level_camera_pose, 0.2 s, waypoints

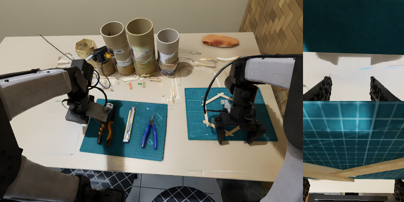R 236 558 161, -2 84 -55, 100 -1 -4, 91. L -302 538 257, -37 93 3, -10 -1 -99, 43. Camera 572, -7 86 50, 100 8 0
R559640290498584445600499496091 L424634314463593503490499401043

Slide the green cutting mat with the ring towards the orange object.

R559645302499589454600498494092
